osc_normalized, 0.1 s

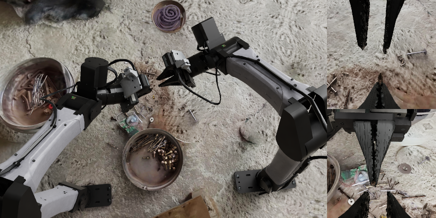R 325 12 162, -22 90 -38, 97 23 -1, 20. L 307 58 138, 19 -82 -54, -97 -24 2, 3. Camera 85 27 794, 24 -2 -97, -9 -100 0

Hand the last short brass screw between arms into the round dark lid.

[0.000, 0.000, 0.000, 0.000, 0.000, 0.000, 0.57, 0.005, 0.001, -0.010, 0.003, 0.005, 0.002, 1.00]
